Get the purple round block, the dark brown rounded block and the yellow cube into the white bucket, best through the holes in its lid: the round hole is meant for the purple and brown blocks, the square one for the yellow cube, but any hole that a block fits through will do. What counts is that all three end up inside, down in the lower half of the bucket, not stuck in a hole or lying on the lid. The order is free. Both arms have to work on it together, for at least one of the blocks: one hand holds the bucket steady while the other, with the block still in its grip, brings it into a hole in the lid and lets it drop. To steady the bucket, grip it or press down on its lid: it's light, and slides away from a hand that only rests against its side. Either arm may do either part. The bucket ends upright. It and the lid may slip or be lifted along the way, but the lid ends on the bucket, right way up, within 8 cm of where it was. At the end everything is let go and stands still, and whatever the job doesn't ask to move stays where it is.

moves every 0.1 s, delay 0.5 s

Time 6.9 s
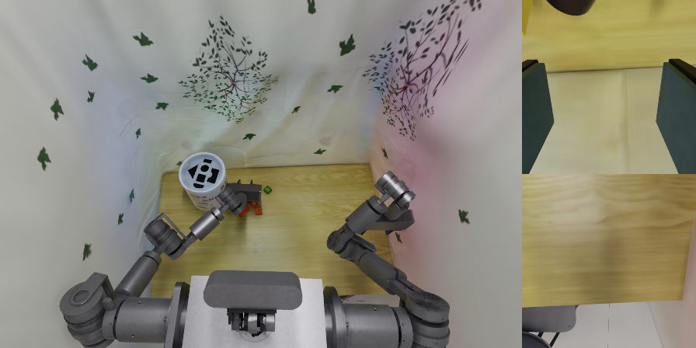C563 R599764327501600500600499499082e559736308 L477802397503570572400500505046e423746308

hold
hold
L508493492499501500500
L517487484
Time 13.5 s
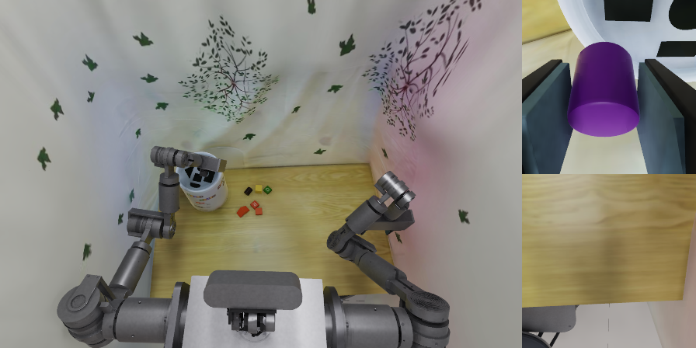C563 R599764327501600500600499499082e559736308 L447749392513588547403500526027e418732320

hold
hold
L496505503
L491510505
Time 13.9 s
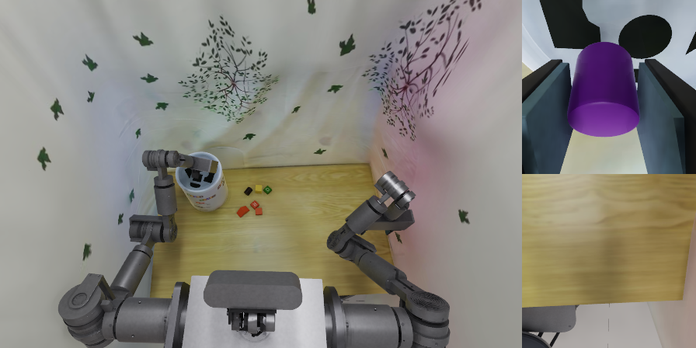C563 R599764327501600500600499499082e559736308 L440753392511589545403501523027e418734318

L490510504
L492508503
L494507503
L495506502
L497504501
L498502501
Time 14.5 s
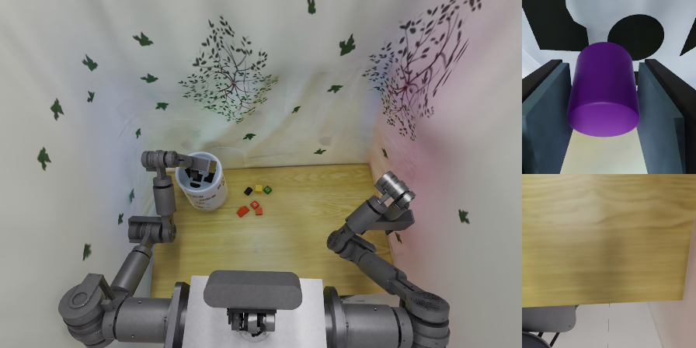C563 R599764327501600500600499499082e559736308 L438755393511588545403500523027e417735318

hold
hold
hold
hold
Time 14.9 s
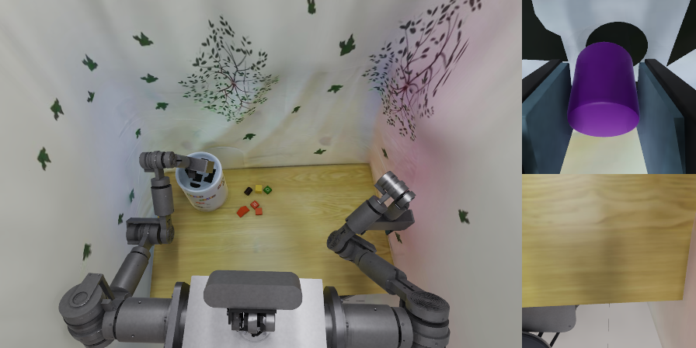C563 R599764327501600500600499499082e559736308 L435758395511589545403500523027e415737317

L499502500
L498503501
L498503501
L499503501
L499504501
L499505501
